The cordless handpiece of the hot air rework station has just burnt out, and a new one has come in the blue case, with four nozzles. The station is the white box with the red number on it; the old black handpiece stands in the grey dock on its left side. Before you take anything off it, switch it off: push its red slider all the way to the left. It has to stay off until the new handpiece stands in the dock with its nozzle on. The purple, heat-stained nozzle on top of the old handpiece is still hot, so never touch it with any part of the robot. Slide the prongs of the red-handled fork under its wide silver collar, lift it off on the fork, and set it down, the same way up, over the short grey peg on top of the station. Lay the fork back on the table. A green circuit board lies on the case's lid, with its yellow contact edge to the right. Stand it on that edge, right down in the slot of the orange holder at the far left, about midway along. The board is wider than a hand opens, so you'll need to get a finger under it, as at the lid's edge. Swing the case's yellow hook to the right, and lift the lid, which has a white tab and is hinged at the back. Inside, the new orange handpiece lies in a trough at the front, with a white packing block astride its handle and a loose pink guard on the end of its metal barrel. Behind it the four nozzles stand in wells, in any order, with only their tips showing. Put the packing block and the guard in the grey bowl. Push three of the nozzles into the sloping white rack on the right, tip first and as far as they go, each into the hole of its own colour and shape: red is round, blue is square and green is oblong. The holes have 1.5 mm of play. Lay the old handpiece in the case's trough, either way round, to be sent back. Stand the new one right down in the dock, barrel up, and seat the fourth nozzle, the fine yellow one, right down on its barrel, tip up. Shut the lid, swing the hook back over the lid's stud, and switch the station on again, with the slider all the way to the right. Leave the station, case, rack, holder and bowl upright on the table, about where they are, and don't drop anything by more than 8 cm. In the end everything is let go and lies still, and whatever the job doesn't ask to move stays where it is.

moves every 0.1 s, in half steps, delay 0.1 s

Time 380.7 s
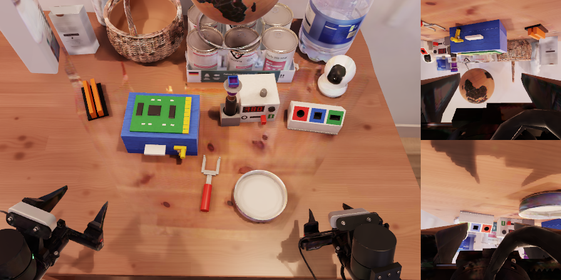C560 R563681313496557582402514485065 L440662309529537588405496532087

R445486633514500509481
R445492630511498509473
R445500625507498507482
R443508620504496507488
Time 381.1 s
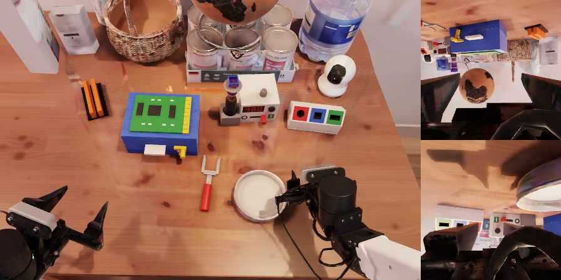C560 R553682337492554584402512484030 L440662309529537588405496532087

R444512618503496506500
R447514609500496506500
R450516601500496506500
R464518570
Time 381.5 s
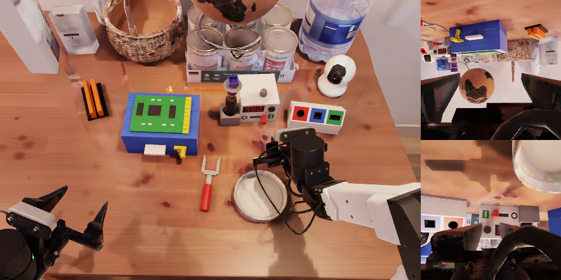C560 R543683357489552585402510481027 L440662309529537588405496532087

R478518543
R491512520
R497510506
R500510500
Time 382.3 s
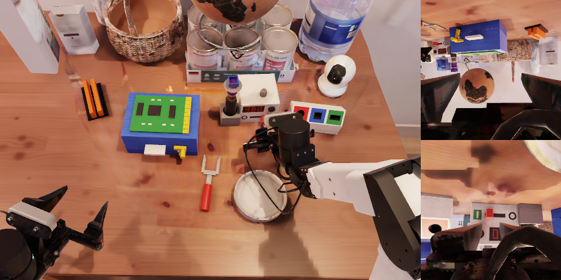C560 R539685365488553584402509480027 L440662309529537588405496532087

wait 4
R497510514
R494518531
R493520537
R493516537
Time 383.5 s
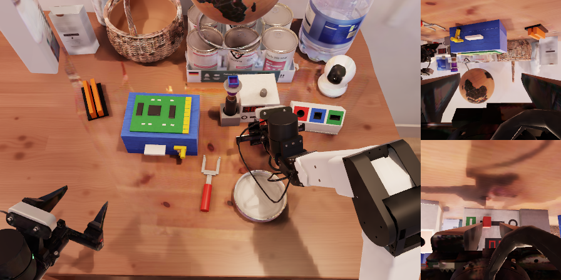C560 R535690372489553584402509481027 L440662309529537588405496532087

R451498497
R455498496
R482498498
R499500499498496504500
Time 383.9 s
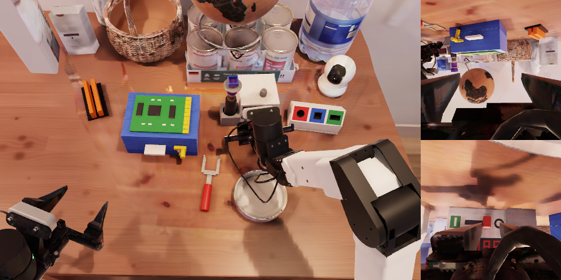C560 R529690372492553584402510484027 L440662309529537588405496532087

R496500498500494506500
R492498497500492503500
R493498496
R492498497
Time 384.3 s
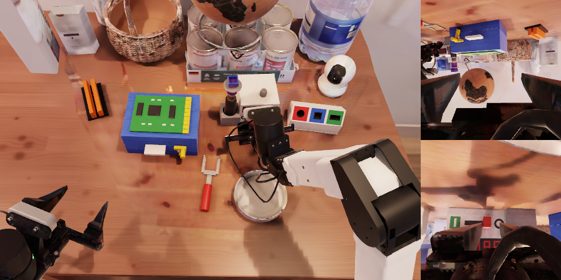C560 R529690372489553584402509482027 L440662309529537588405496532087

R492498497
R493498496
R492498497
R492498497
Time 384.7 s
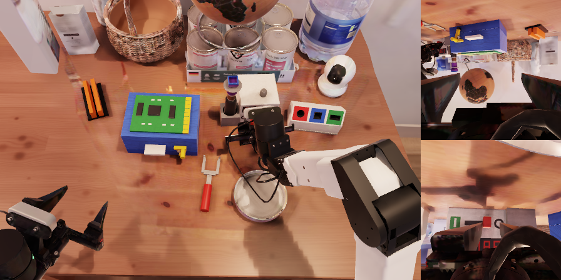C560 R529690372489553584402508482027 L440662309529537588405496532087

R496500498
hold
hold
hold
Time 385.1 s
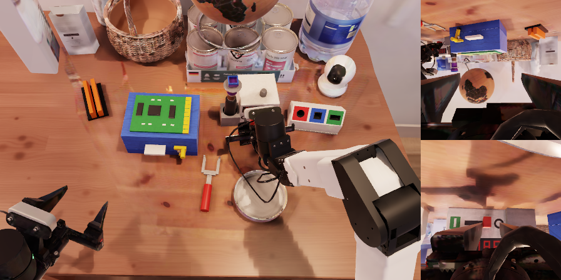C560 R530690372488553584402508481027 L440662309529537588405496532087

R504492490
R513486479
R511474459499504501500
R508468445496508498500
R482466426482526498512
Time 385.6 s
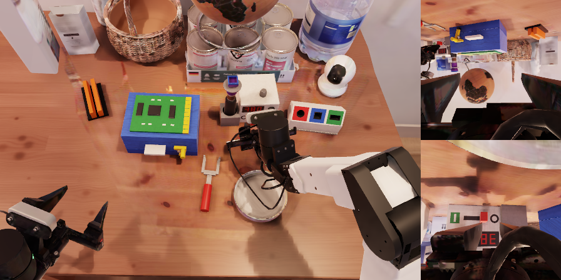C560 R528685364484553583403506477027 L440662309529537588405496532087

R461470410466542496512
R444482393459548495511
R446490386461552493505
R458514380469546491500
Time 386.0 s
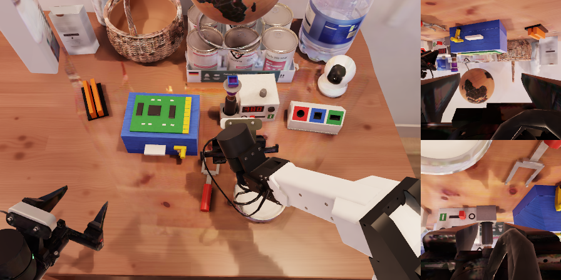C560 R512678345499571571400503495042 L440662309529537588405496532087

R462528379480536491500
R469544386490524490500
R468544397499518493500
R485532432506514494500
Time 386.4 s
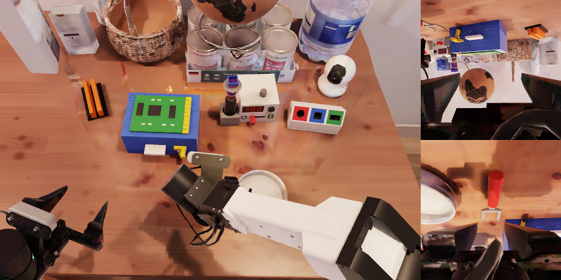C560 R501684323507578562400505505042 L440662309529537588405496532087

R500520459507512493500
R513504490509510495500
R518498505507508493500
R520496512509508492500
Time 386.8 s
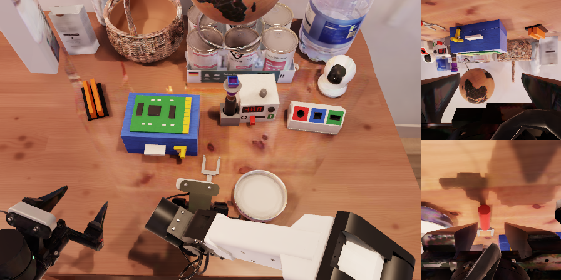C560 R497688313508579561400504507042 L440662309529537588405496532087

R518494513509508492500
R518494513509508492500
R518492513507506493500
R512494510506504494500
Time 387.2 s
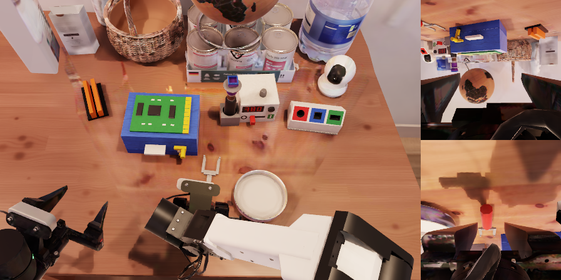C560 R498688314511577562401506509042 L440662309529537588405496532087

R508496506
R506498503
hold
hold
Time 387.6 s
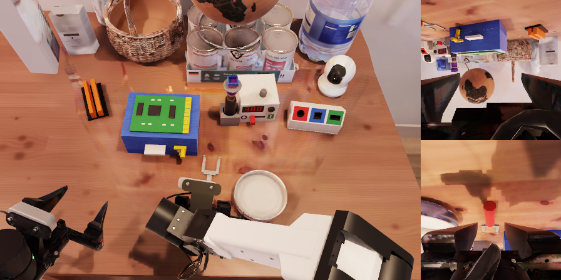C560 R499688315512576564401507510042 L440662309529537588405496532087

hold
R501504504
R501508507
R501512510
R498512510
R498512507
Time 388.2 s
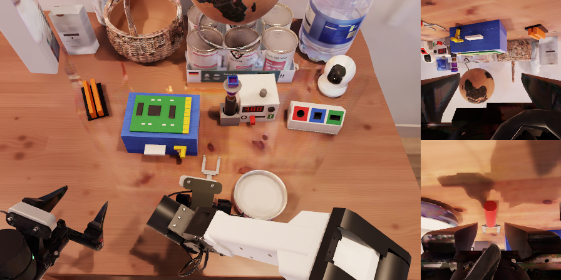C560 R499689316513576564401507512042 L440662309529537588405496532087

R501512507
R500514508
R500512506
R500512506
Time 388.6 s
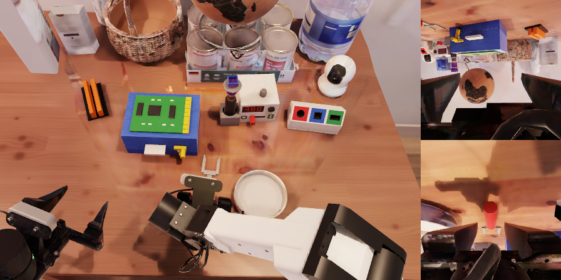C560 R500691318513576564401507512042 L440662309529537588405496532087

R498514507
R498514507
R500514506
R498516507
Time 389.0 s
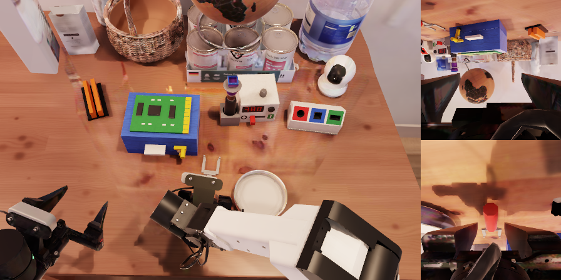C560 R500693320513575564401507512042 L440662309529537588405496532087

R497514506
R497514503
R497516503
R499514501
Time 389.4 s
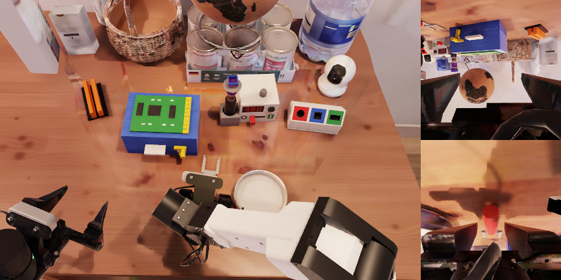C560 R500694321513575564401507512042 L440662309529537588405496532087

R497514500
R496516498
R497520497
R500500500500500500500
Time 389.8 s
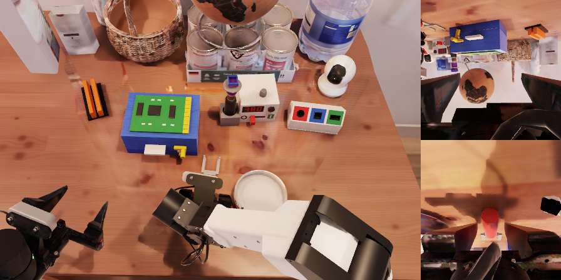C560 R500696322513575565401507512042 L440662309529537588405496532087

R500500500500500500500
hold
hold
R501502499499500499460
R501502499499500499460
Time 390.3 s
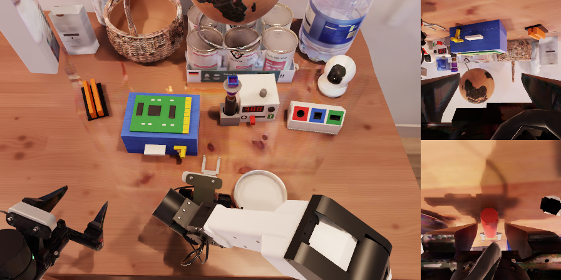C560 R500696322513574565401507512027 L440662309529537588405496532087

R500502500500500500474
R499502499499500501482
R499502499500500500482
R499502499500500500482
R499478499
R500452500
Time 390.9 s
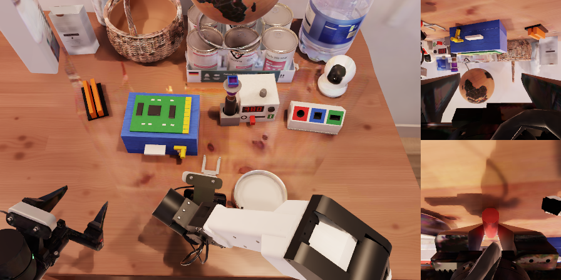C560 R500696322514575565401508512020 L440662309529537588405496532087

R518420519499490501490
R533402538500482503490
R562406565501468499490
R577418578499456496490
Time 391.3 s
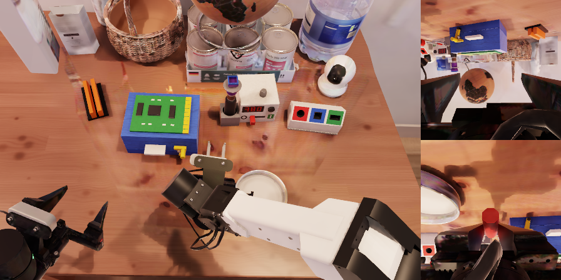C560 R508679329507576565400506504020 L440662309529537588405496532087

R577420587499452496490
R569418584501450499490
R544438558501458499490
R526454539503470497490
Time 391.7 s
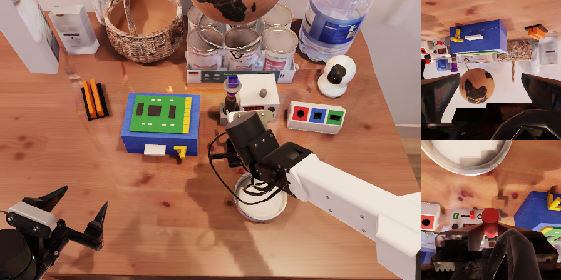C560 R524666345493577563402507481020 L440662309529537588405496532087

R504476516501482499490
R496484507504490502490
R493488504504494502490
R493488504506496503490
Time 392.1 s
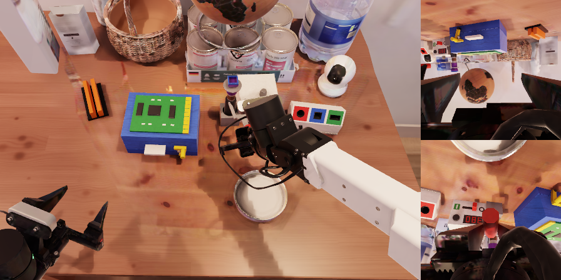C560 R525665347490578562404508474020 L440662309529537588405496532087

R494488506506498503490
R494486506504498504490
R496490504
R497492503
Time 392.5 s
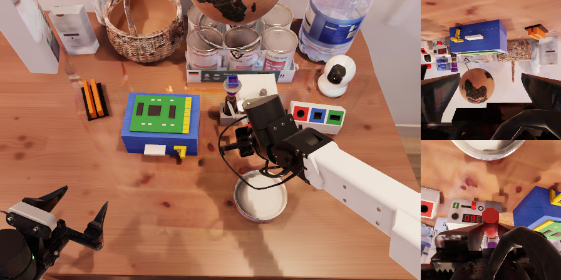C560 R525664347489577562404508473020 L440662309529537588405496532087

R497494503
R499496501
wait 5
R497498511
R492496524
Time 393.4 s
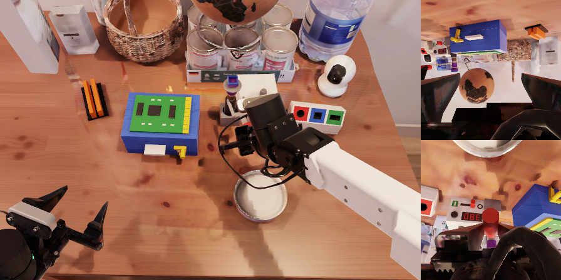C560 R524663348487576563404507472020 L440662309529537588405496532087

R494502531
R495506530
R494508531
R494506531
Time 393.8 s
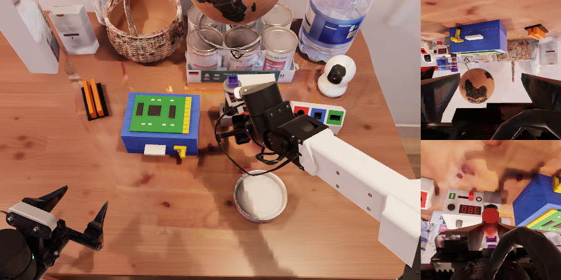C560 R522662355487576564404507473020 L440662309529537588405496532087

R495506527
R497504523
R497494511
R501484501
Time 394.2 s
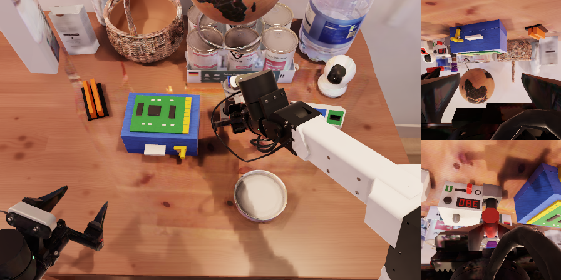C560 R521661360487576564404507473020 L440662309529537588405496532087

R502466496
R503454494
R513460499
R523474501
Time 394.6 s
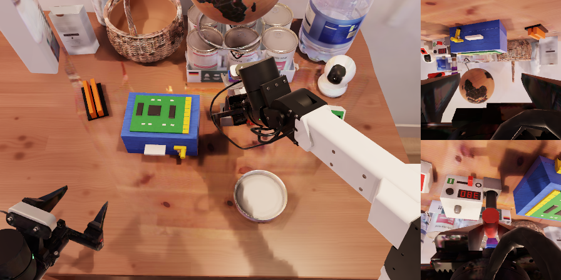C560 R521654360487576563404507472020 L440662309529537588405496532087

R549498508
R568510513
R577516517501500499490
R576518519
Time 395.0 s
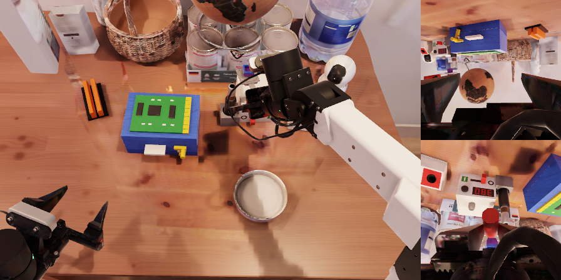C560 R533653362488577563404507474020 L440662309529537588405496532087

R555530514
R538544511
R513550505
R501546504
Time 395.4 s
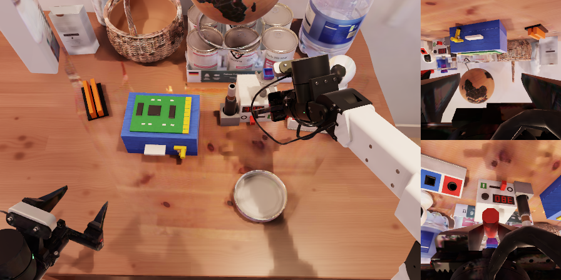C560 R542660364488577563404507473020 L440662309529537588405496532087

R496530504
R497514503
R499504501
R499504499
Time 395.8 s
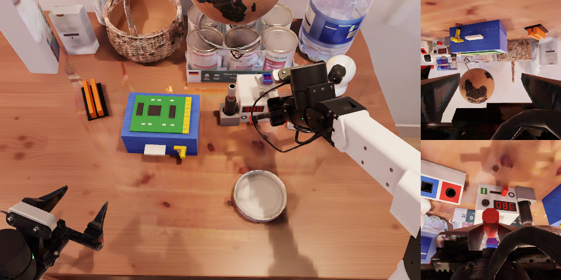C560 R542663365488576564404507473020 L440662309529537588405496532087

R499506499
R499504499
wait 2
R500514500
R499526501
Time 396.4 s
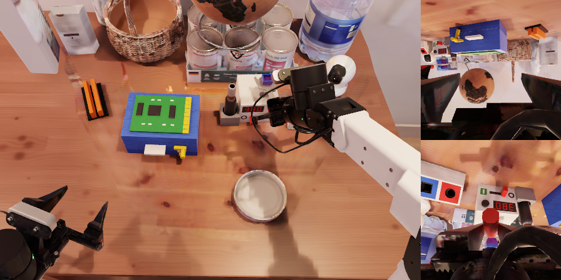C560 R542664364488576564404507473020 L440662309529537588405496532087

R499534501
R499534501
R499530501
R500528503
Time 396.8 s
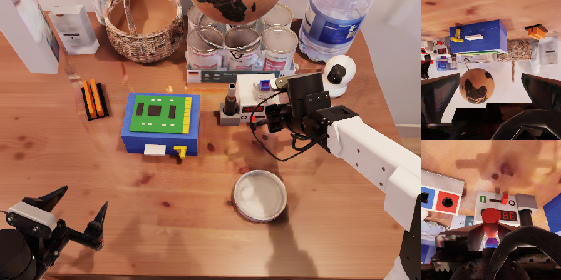C560 R542670364488576563404507473020 L440662309529537588405496532087

R501518501
R500510500
hold
hold
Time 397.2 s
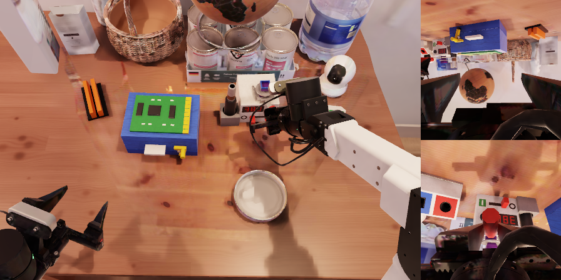C560 R542672365487576564404507473020 L440662309529537588405496532087

R501504499
R501504499
R501504499
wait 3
R506502483
R509502466499500499490
R515496447
